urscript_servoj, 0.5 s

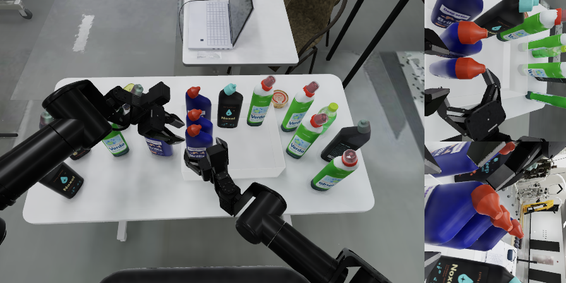R joints -15 -21 50 -92 -31 9 -24, 524 3 128, 89 36 -27, 38 -93 0, 96. L joints -60 39 -69 -82 29 28 -54, 530 67 194, 3 -69 -73, -100 -5 0, 46. Camera 146 -7 851, 47 -3 -88, -2 -100 2
servoj([-0.2544, -0.3740, 0.8813, -1.6050, -0.5492, 0.1547, -0.4273]) # right
rq_move(25) # right
servoj([-1.0394, 0.6807, -1.2079, -1.4383, 0.5115, 0.4839, -0.9459]) # left
rq_move(145) # left

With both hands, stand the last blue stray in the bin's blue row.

servoj([-0.2894, -0.5135, 0.8547, -1.8647, -0.6855, 0.4063, -0.3927]) # right
rq_move(24) # right
servoj([-0.9575, 0.8601, -1.1112, -1.6766, 0.6551, 0.5694, -0.7964]) # left
rq_move(144) # left
